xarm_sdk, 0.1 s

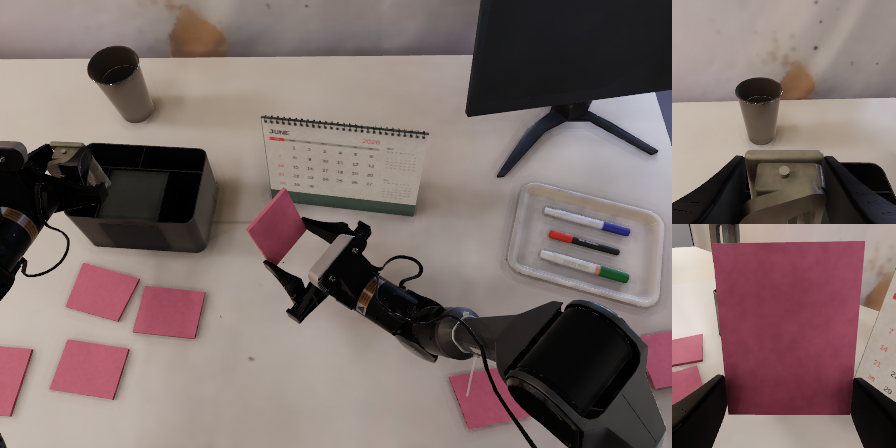R 325 75 133, 59 79 -16, 80 -60 0, 75. L 414 372 232, 93 -9 -35, -9 -100 2, 47. Camera 4 -4 849, 44 2 -90, 0 -100 -2
right.set_servo_cartesian([325.4, 75.5, 133.1, -178.4, -80.7, 51.8])
right.set_gripper_position(642)
left.set_servo_cartesian([414.2, 371.8, 231.5, 177.4, -69.3, -2.7])
left.set_gripper_position(402)

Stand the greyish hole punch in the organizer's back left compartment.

right.set_servo_cartesian([325.2, 75.3, 133.1, -178.5, -80.8, 51.9])
right.set_gripper_position(546)
left.set_servo_cartesian([466.4, 373.2, 226.5, 178.8, -68.0, -3.4])
left.set_gripper_position(309)
